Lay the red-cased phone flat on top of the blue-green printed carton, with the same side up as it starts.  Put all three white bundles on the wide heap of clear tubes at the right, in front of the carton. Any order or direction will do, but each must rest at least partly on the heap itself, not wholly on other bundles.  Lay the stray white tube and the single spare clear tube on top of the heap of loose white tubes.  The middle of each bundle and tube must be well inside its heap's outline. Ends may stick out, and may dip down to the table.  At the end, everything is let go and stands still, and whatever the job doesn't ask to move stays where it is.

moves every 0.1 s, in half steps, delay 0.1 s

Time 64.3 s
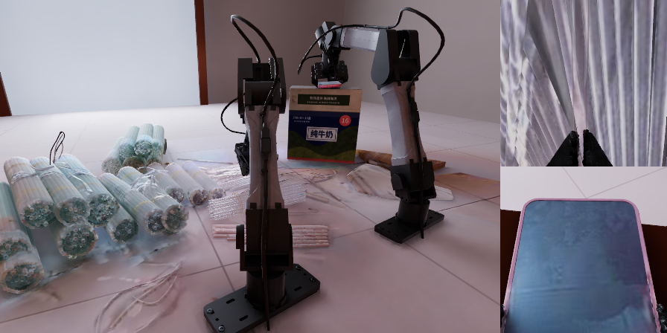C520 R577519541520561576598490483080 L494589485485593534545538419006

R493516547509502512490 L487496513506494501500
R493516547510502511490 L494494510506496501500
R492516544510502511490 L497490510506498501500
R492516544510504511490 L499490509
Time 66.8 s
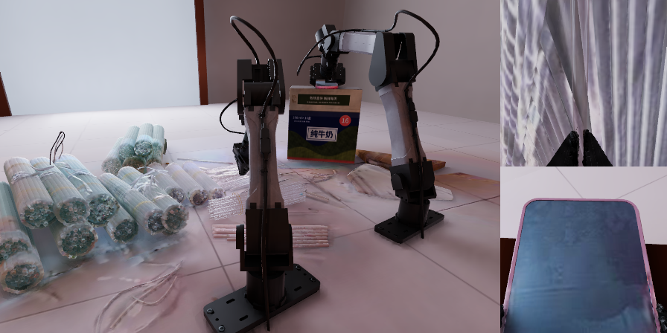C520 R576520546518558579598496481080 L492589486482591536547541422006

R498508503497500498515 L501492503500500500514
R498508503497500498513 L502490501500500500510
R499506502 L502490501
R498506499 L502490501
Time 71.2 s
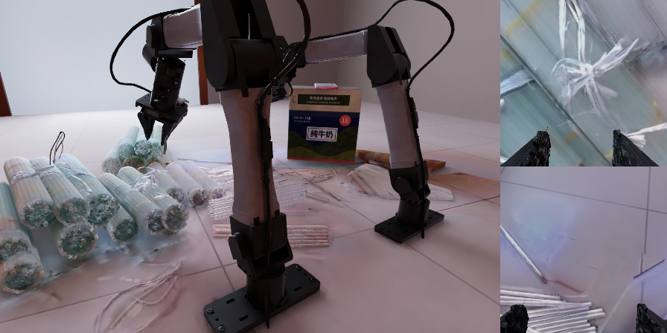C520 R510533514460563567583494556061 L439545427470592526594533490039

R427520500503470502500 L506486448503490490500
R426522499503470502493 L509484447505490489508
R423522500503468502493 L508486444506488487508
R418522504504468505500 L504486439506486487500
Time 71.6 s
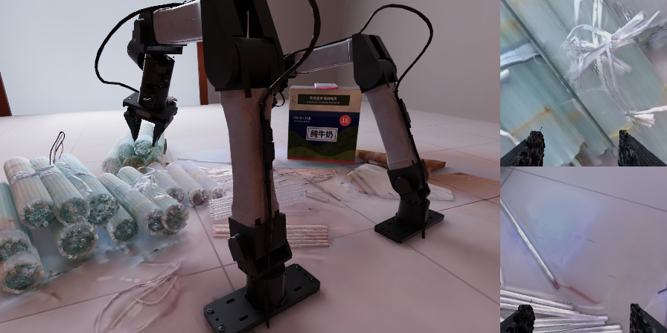C520 R502541517453564561577495564054 L435544419470592524595531499046

R415536502502466501493 L502482431507482488508
R414544499500464500493 L504482428507482488508
R425530497502468501500 L510484441506486490500
R429534494502470501495 L511484439506486487509
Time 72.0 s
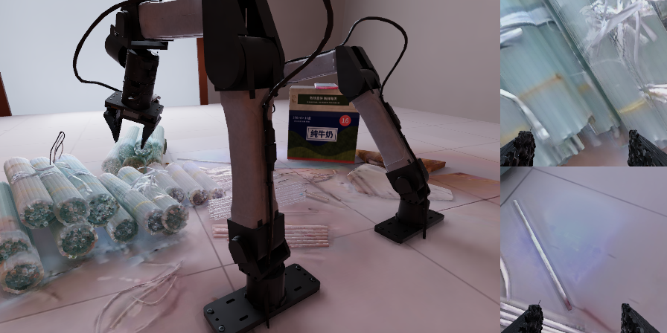C520 R492549522447564555569496572046 L430542408470593522595529511055

R429538494502470501495 L512484437506486487509
R433530495503472502500 L514486446506488487505
R437546492502474501500 L514478446508488491511
R437556492500476500500 L516474447510488492510
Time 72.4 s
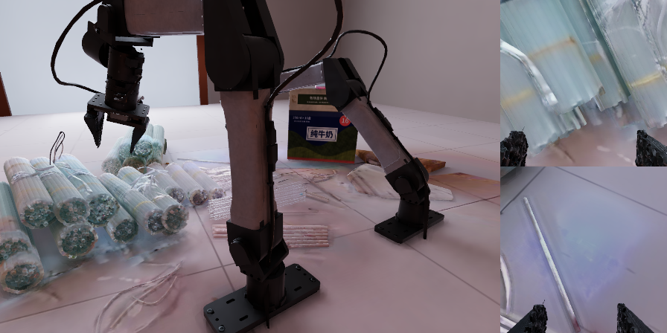C520 R485557525442565549562496578042 L427542399471594519595525521066

R439548493502478501500 L517472449510488492505
R443554494502480501495 L517472452509488494512
R451552489502480501495 L521474461509492494512
R452544490503482502500 L521470466510494495506
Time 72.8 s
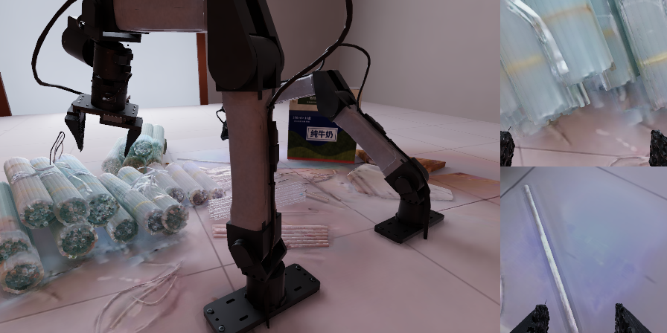C520 R480567528440566545558497581038 L425541390472595517593522530081

R455538489503484502500 L520470470509494496500
R461526488505486503500 L520468479508498498500
R464518485505486503500 L522470483508500498510
R465512484505488503500 L521470485508500498510
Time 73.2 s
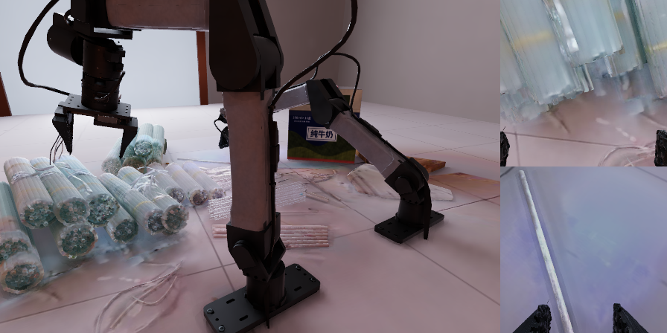C520 R477575529439566544557497582037 L424541384473595516591520536086

R465514484503488502500 L522472483508500498506
R468518483502488501500 L523472486508500498500
R469520481502488501500 L523472488508500498500
R471518482502488501500 L523472488510502499500
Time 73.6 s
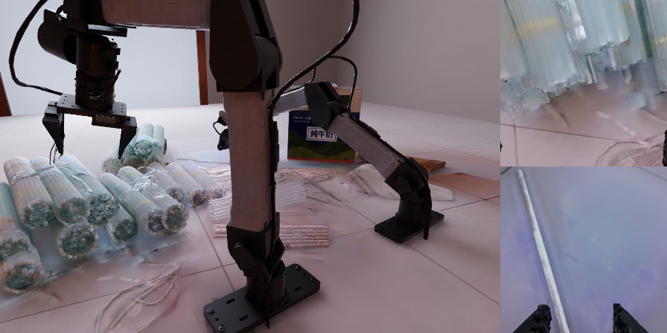C520 R476577530439565544556497583037 L424540381474595516590518540093

R471514482502488501500 L523472488509502501500
R472510481502488501500 L523474493507504500500
R473504479502488501500 L526476499507506500500
R475500480502488501500 L526478504507506500500
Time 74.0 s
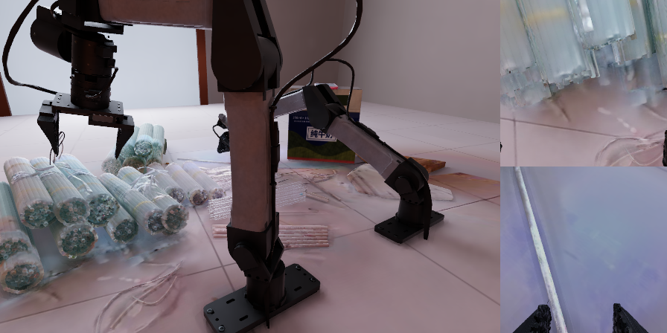C520 R475580530439566544556497583037 L424540379474595516589518542093

R475498480503488502500 L523478505507506500500
R475498480503488502500 L523478505506506501500
R476500478502490501500 L523478505506506501500
R477502477500490500500 L523478505507506500500
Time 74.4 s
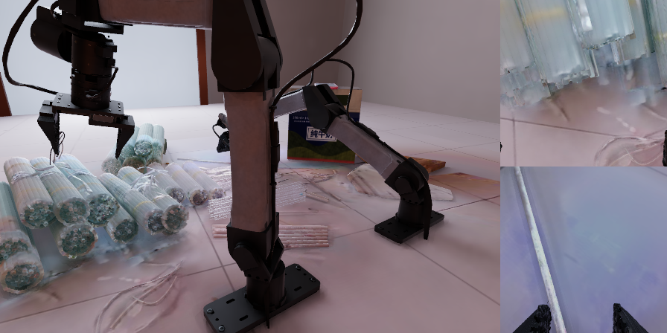C520 R475579531438565544556497583037 L424540379474595516589517542093

R477504477500490500500 L523478505507506500500
R477504477500490500500 L523478505506506501500
R477504477500490500500 L523476505506506501500
R477504477500490500500 L523476505506506501500
R477504477500490500500 L523476505506506501500
R480504479500490500500 L523478505506506501500
R488504486500492500500 L523478505506506501500
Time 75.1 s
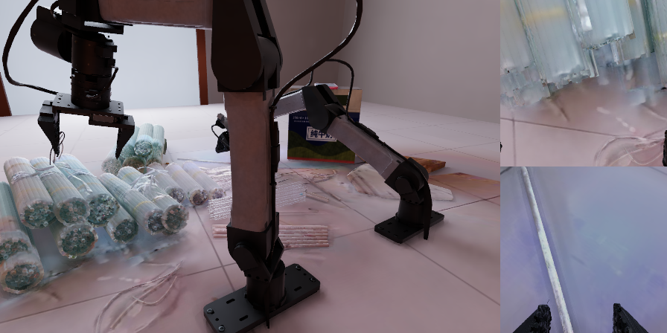C520 R473580529437565543554497584037 L424539379474595516589517542093

R496500495 L521480504506506501500
L517484503505506499500
R502500504 L516488505505506499500
R502500504 L514488504505506499500
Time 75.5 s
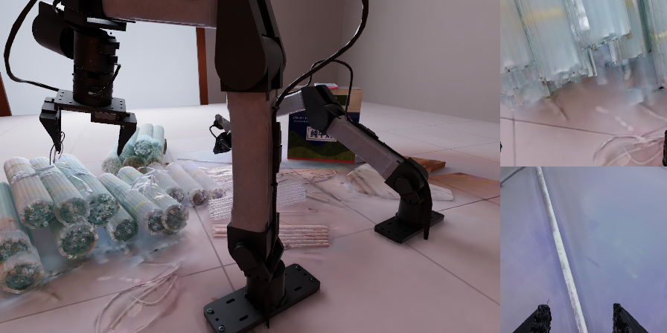C520 R472580528436565541552497585037 L425538379473595517589517542093

R502500504 L514488504504506500500
R502500504 L512488503503506499500
R502500504 L512488503503506499500
R503500502 L512488503503506499500
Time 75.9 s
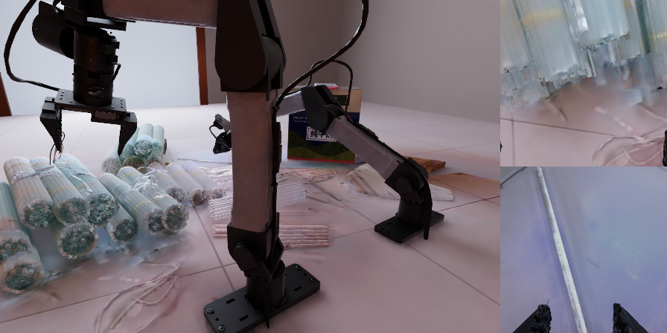C520 R472580528436564542552497585037 L425538379473595518589517542093

R505502503 L512490503503506499500
R505502503 L512492503503506499500
R505502503 L511492502503506499500
R505502503 L510492503
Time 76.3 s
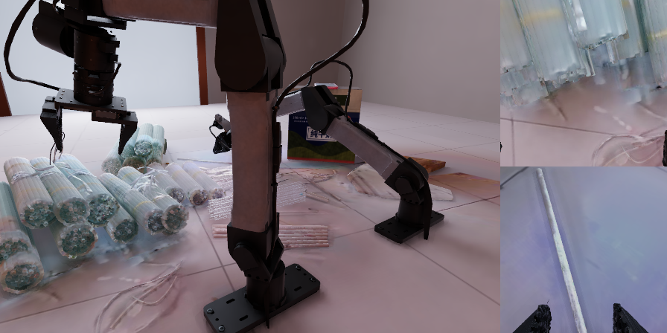C520 R471580528436564541552497585037 L425538379474595518589517542093

R505502503 L510492503
R503502502 L510490503
L508490502
R500504496 L508490502
R501508491 L508492502
R501526491 L510494503
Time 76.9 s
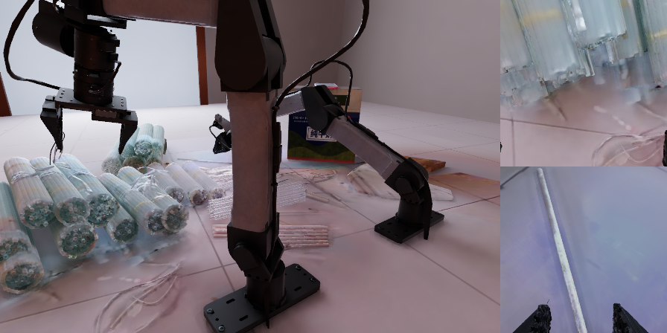C520 R471580528436564541552497586037 L425537379474595518590517541093

R501546491 L508494502
R502558492 L508494502
R500560493 L508494502
R501564491 L508494502
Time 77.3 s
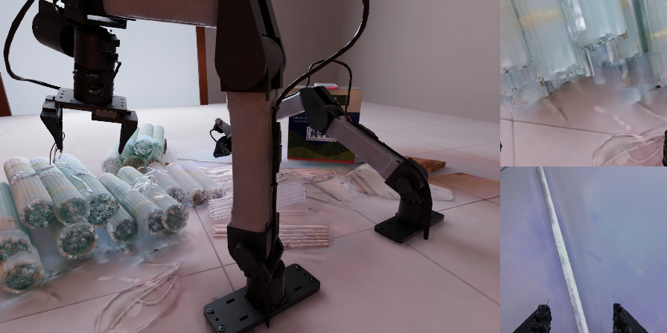C520 R472584527436564542552497586037 L425537379474595518590517541093

R505566489498502496500 L508494502
R508566486494502494500 L509494501
R510564483494502491500 L507494500
R514568481492502490500 L504494500
